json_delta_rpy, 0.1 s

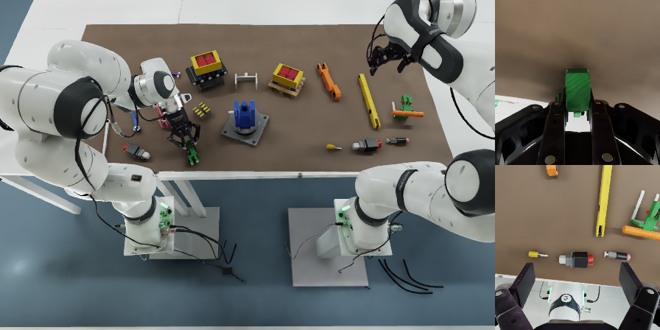R 369 -422 271, 0 1 -100, 12 -99 -1, 88. L 216 242 22, -57 -31 -76, 47 -88 0, 21. Camera -294 6 982, 42 2 -91, 1 -100 -2

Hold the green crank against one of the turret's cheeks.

{"right": {"grip": 1.00}, "left": {"position": {"x": -1.6, "y": -12.2, "z": 7.0}, "rotation": {"roll": -0.1, "pitch": 0.1, "yaw": 0.1}, "grip": 0.00}}
